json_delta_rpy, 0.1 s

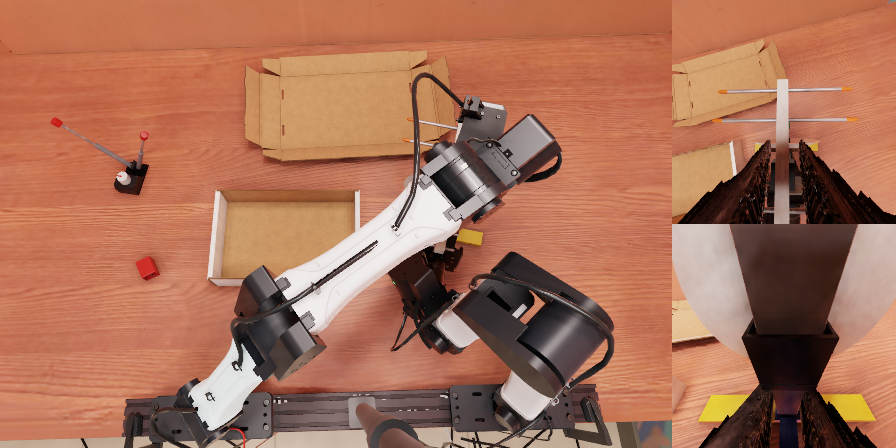R 326 -150 63, 93 -26 -27, -27 -96 2, 20. L 350 -158 233, 58 -15 -80, -28 -96 -2, 29. Camera 38 30 885, 33 0 -95, -3 -100 -1

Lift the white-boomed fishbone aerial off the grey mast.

{"right": {"grip": 0.00}, "left": {"position": {"x": -0.7, "y": 0.6, "z": -1.1}, "rotation": {"roll": -0.4, "pitch": -0.2, "yaw": 0.0}, "grip": 0.31}}
